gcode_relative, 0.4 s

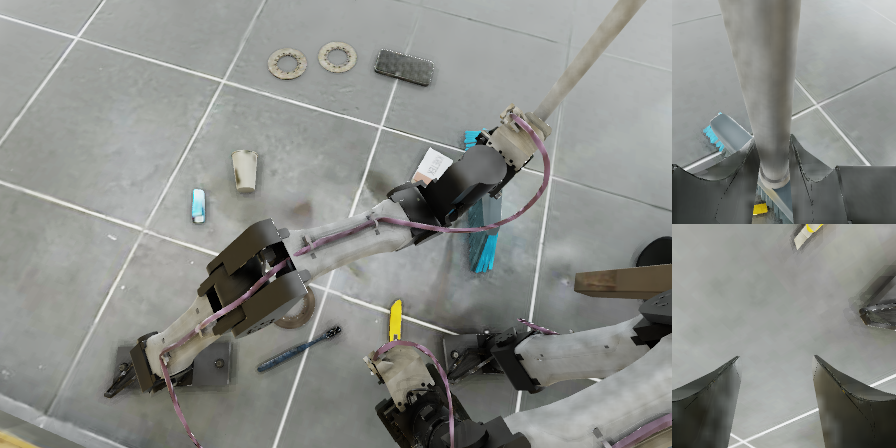R -86 -120 117, 21 14 -97, 55 -84 0, 52. L 330 -305 198, 61 -79 -10, -79 -62 5, 20. Camera 30 21 737, 32 -3 -95, -3 -100 2

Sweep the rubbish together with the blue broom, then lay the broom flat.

T1 G91 G1 X0.0 Y0.0 Z0.0 A0.0 B0.0 C0.0 S52.5
T2 G91 G1 X1.6 Y54.6 Z0.4 A0.0 B0.1 C0.2 S0.0
